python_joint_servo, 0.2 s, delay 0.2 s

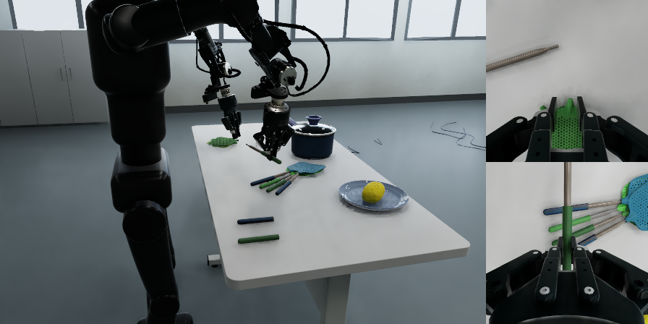R joints 102 -12 -49 71 -113 -3 37, 375 -120 111, -1 25 -97, 95 31 7, 13. L joints -84 39 51 -80 -107 13 7, 351 340 44, 22 -16 -96, -58 -81 0, 27. Camera 69 -1220 509, 18 92 -35, 98 -19 0
right.servo_j([1.788, -0.207, -0.859, 1.248, -1.976, -0.050, 0.651])
right.gripper.move(0.013)
left.servo_j([-1.472, 0.684, 0.896, -1.398, -1.865, 0.231, 0.128])
left.gripper.move(0.027)

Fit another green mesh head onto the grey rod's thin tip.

right.servo_j([1.794, -0.209, -0.862, 1.250, -1.975, -0.050, 0.651])
right.gripper.move(0.000)
left.servo_j([-1.454, 0.672, 0.892, -1.385, -1.869, 0.223, 0.122])
left.gripper.move(0.028)
